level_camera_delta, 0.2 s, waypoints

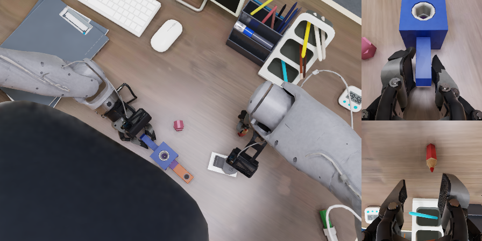R 188 851 128, 3 100 -1, -83 3 56, 45. L -92 942 108, 66 47 -59, -67 0 -74, 19. Camera 967, 0 98 18, 100 0 0

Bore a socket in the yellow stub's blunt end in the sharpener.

R526492492503518495501 L500500500500500500481
